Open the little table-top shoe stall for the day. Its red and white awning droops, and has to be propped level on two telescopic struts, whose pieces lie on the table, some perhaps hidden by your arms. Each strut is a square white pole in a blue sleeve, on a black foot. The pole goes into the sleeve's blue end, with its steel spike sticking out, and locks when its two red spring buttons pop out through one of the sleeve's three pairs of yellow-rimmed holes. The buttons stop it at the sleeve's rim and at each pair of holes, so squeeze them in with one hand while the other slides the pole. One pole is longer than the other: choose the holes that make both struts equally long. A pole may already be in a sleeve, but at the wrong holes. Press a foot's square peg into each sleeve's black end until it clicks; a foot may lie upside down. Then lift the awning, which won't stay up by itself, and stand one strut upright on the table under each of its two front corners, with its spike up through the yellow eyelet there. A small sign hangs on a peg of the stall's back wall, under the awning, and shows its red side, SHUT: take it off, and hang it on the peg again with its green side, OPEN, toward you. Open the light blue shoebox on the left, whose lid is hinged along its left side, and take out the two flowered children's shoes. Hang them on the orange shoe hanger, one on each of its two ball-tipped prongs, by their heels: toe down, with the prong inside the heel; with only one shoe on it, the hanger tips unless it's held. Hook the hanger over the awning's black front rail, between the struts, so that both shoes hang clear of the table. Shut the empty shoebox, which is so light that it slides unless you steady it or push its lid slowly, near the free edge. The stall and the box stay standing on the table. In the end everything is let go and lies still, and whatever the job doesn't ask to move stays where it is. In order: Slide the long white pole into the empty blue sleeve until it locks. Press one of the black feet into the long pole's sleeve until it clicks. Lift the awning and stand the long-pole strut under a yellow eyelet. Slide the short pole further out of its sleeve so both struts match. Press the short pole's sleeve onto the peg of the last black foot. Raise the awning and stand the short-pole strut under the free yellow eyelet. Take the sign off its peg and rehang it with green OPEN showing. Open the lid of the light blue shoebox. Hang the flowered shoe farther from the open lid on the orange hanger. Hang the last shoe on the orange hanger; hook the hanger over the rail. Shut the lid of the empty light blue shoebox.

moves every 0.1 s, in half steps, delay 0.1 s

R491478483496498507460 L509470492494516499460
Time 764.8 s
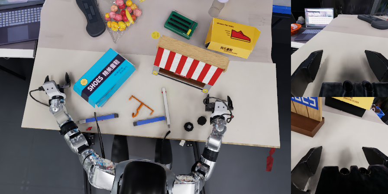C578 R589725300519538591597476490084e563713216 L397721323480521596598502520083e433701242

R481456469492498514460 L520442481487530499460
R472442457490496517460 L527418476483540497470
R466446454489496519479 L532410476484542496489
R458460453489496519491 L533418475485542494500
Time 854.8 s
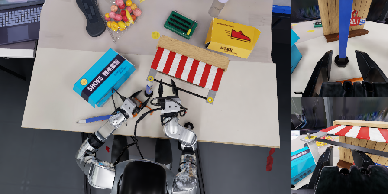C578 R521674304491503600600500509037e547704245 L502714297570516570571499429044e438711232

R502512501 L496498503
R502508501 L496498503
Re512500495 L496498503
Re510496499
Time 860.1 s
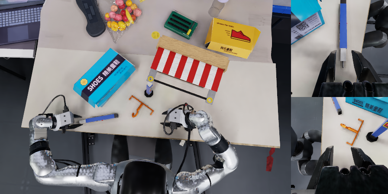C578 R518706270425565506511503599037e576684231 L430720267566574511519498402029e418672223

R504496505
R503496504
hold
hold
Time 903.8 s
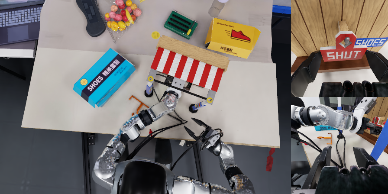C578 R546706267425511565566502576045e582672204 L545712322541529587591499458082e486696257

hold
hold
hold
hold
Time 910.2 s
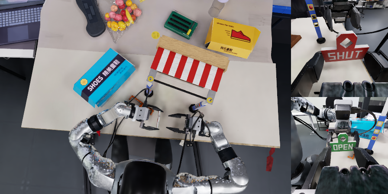C578 R523700267402512516516503599045e582680216 L518708266593528477476502403071e437694251

L500500500500500500490
hold
R482500504 L500500500500500500504
R468500507500498500500
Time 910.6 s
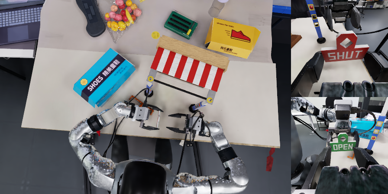C578 R523700267402512516516502599045e581681217 L518708267593528478476502403071e437694251

R467500506 L501500498500500500490
R470504504 L500500500
R476506502 L501500498500500500504
R476506502 L499500497
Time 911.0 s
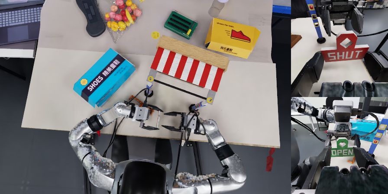C578 R517699269402512515516502599045e581683219 L518708267593528478476502403071e437694251

R481506501 L499500497500500500490
R482504499
R482504499 L499500502500500500504
R482504499
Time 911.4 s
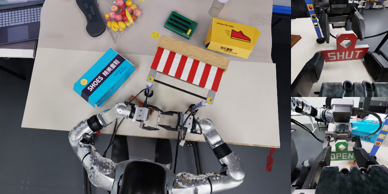C578 R514700269402512515516502599045e580684221 L518708266593528477476502403071e436694251

R482504499 L499500502500500500490
R489502499
R494502499 L499500502500500500504
R497502498
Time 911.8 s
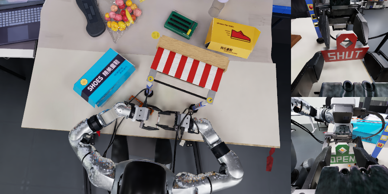C578 R513700270402512515516502599045e580685221 L518708266593528478476502403071e436694251

R497502498 L500500500500500500490
hold
L500500500500500500504
hold
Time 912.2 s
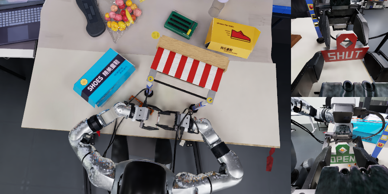C578 R512700270402512515516502599045e580685222 L518708266593528478476502403071e436694251

L500500500500500500490
hold
L500500500500500500504
R500500500500498500473
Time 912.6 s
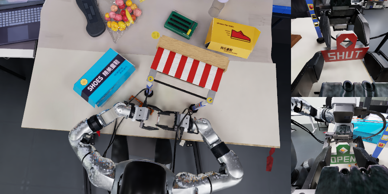C578 R512700269402512515515502599045e580685222 L518708266593528478476502403071e436694251

R500500500502498501473 L500500500500500500490
R502500501500500500484
R502500501500500500493 L501500498500500500504
R502500501500500500493
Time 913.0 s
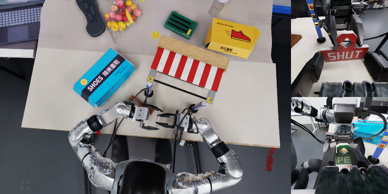C578 R512700269402512514515502599026e580685222 L518708267593528478476502403071e436694251

R503500499500500500493 L501500498500500500490
hold
L501500498500500500504
hold
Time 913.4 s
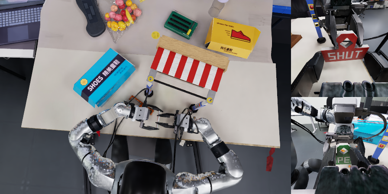C578 R512700269402512514514502599026e580685222 L518708267593528478477502403071e436694251

hold
L500500500500500500514
L500500500500500500513
L500500500500500500509
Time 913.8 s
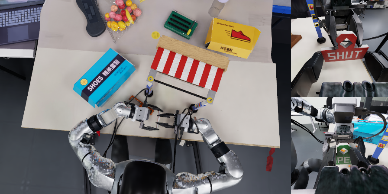C578 R512700269402512514515502599026e580685222 L518708266593528478477502403081e436694251

hold
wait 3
L474492506
L445484513
R501500503500506500490 L424478512507492495500
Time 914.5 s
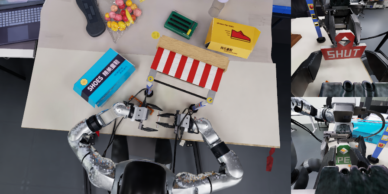C578 R512700269402512514515502599026e580685221 L514708267593529478476501403082e434693249

R503500506500512500490 L422476509513484489500
R505500507500514500490 L442478502515486490500
R508498511500520500490 L444472501519486487500
R512498516502530501490 L438472500521482487500
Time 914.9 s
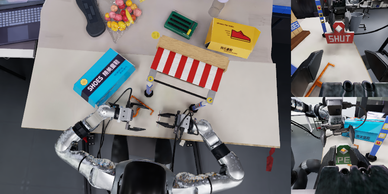C578 R513701270403513521521503598026e580684220 L503706268595527486484506401082e426688241

R512496516502528501490 L437478501520480488500
R512494516502530501490 L440470501524482486500
R513494519502532501490 L435470502525480484500
R510496515502530501490 L436474503521480487500
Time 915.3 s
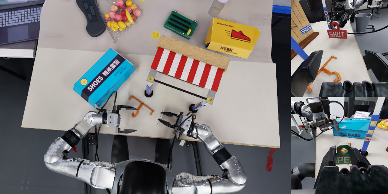C578 R516701274410514541541503591026e581682216 L489704266598522502498517401082e420680230

R510494515502530501490 L434470507524480486500
R514496517503532499490 L430470506527478485500e494470467
R513498514503528499504 L435476505523478488500e496480470
R510498515503528499500 L432472507525478489500
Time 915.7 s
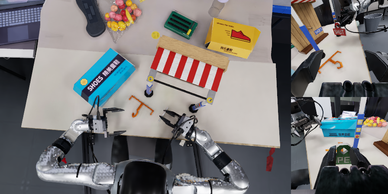C578 R519701276419514557558503582026e582681213 L478701265598513516512526404082e419674224

R514498517503532499490 L425474506526476490500
R511500513501528498490 L433480506521480491500
R513502514501532498490 L432484507524478495500
R516502516501538498490 L423494510520476497500
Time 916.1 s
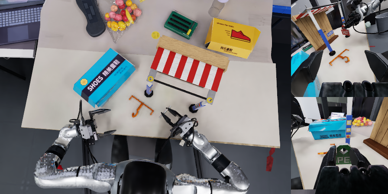C578 R521701280431513571572503569026e582682212 L467697266596504529525538411082e418673219

R520502518501544498490 L418508516519472506500
R519502520501544498490 L425516522516472512500
R519502520499544497504 L434526527514474520500
R520502518500544496490 L438532529513474521500
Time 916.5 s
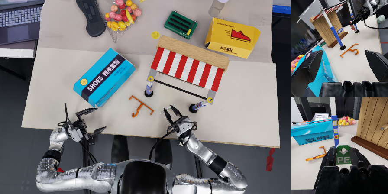C578 R525701284453514587588503547026e581685213 L455698269590503544537549421082e418677215

R520502518500544496493 L440538528511474525500e503532486
R520504521500546496493 L439540527509474525500
R522504531500546496493 L439540530507474525500
R525506537500546496490 L439538530509474525500
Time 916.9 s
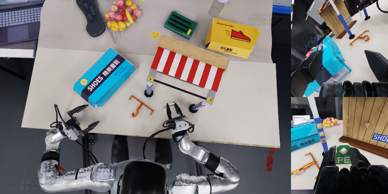C578 R529701288479514597598502521026e577693219 L446703275582510557540561432082e419683214

R531508552498546495490 L438540529507474525500
R535510561497546496490 L437540526509474525500
R533508567497544496490 L442536525507476525500
R533508564497538496504 L448536519504478521500
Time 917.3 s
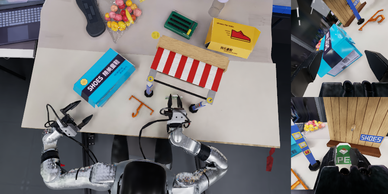C578 R533701298506514599600502494026e571699228 L436708280571514569542570443082e420688216

R530506556498532495500 L457530515504482518500e507526504
R522502535500520496490 L471520507500488512500
R514498528502516497490 L482514499498494508500
R512492527504514497490 L490508497495498504500
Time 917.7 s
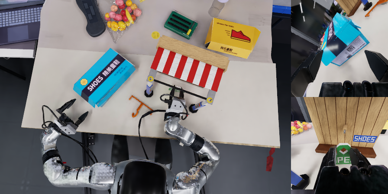C578 R537703305521517596598500479026e565701235 L432711283565516574541575448082e421691217

R508490530504514497490 L492508498
R511490525505514496490 L495506497
R508490523505510496504 L494506499
R507488520505510496500 L494504499
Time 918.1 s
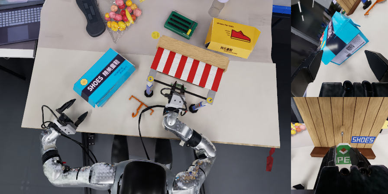C578 R539703309527517595596500472026e563701237 L432711283565518574540575447082e421691217

R505488519505508498490 L497504498
R504488518505508498490
R505486516506508497490
R500484512506504497490
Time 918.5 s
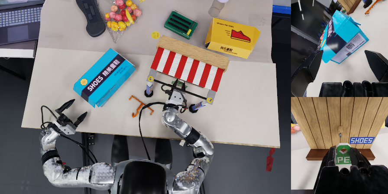C578 R541704312533517593594499467026e561701239 L431712282564518575541574447082e421691216

R499484506506502497504 Le504508497
R495484504505500498490 Le504508497
R494484503505500498493
R494484503505498498493
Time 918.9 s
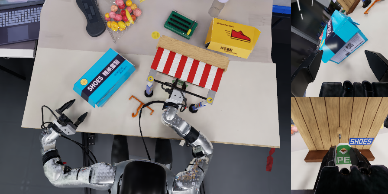C578 R541704313534517592594499466026e560701240 L431712282564519574540574446082e421692216

R494486503505498498493
R496488503
R497492501
R496496500
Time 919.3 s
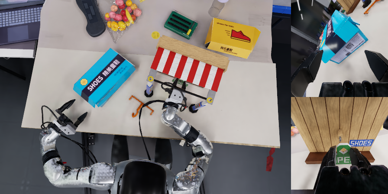C578 R541702313534515593594499466026e560701240 L431712282564519574540574447082e421692216

hold
hold
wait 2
R502500505 L503500504
R502500513 L506498510
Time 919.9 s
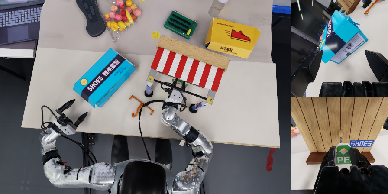C578 R540702313534514593594499466026e559701240 L431712282564519574540574447082e421692216

R503500515 L508496511
R505500516 L509496512
R507498516 L509494512
R507498516 L508496511
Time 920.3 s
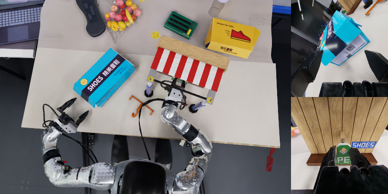C578 R540702316533515593594499467026e559700241 L433711284564518575541574447082e421692216

R507498516 L508494514
R509500517 L508494514
R510500515 L508494514
R510500515 L509496512
